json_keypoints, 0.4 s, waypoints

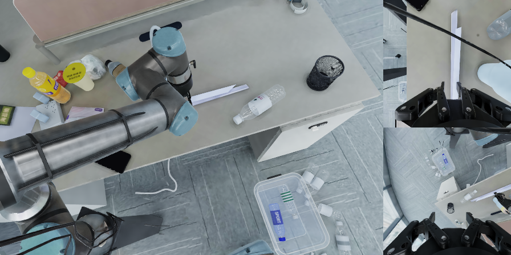R 371 -358 434, 50 -1 -87, -1 100 -2, 88. L 541 121 65, 0 0 -100, 85 53 0, 37. Camera 215 -89 788, 30 21 -93, 28 -95 -13
{"right": {"points": [310.9, -356.8, 537.9, 371.0, -412.0, 434.8, 370.0, -304.4, 432.8]}, "left": {"points": [541.9, 121.6, 185.4, 565.6, 136.5, 65.2, 517.3, 106.1, 65.5]}}

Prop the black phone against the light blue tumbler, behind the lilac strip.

{"left": {"points": [506.8, 185.0, 198.1, 519.4, 204.1, 76.9, 488.4, 156.8, 79.5]}}
